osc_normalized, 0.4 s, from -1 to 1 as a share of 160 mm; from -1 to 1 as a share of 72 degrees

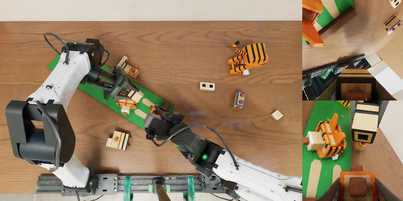R 241 13 154, 74 54 -40, 65 -46 60, 31. L 304 90 170, -20 -76 -62, 55 -61 57, 31. Camera 65 33 784, 33 -1 -95, -1 -100 0

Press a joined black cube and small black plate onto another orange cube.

[0.003, 0.001, 0.002, 0.000, 0.000, 0.000, 1.00, -0.005, 0.002, 0.003, 0.000, 0.000, 0.000, 1.00]
